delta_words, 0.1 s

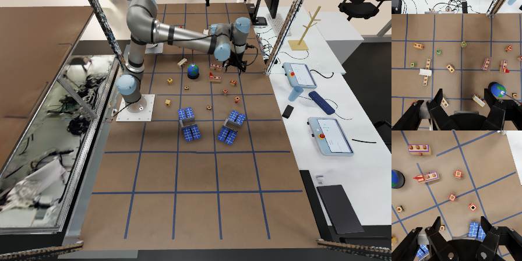R 236 763 862, 3 100 2, 92 -2 -38, 88. L 80 594 1388, 17 99 -1, 3 -1 -100, 88. Camera 991, -1 87 49, 100 1 0

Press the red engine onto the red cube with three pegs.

R right 32 down 61 near 24 tipnear 1 ccw 19 tipleft 1
